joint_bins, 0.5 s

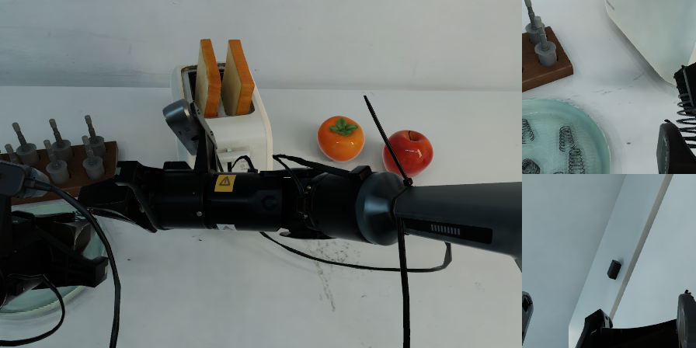R joints 42 122 -83 -61 -43 109, 338 191 176, 16 97 -17, 39 -22 -90, 14. L joints -15 63 -25 -1 -5 -1, 311 207 161, 83 -24 -50, -27 -96 0, 17. Camera 19 29 507, 73 -2 -68, -1 -100 2

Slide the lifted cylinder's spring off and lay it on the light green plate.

128 128 128 128 128 128 77 128 128 129 124 126 134 22
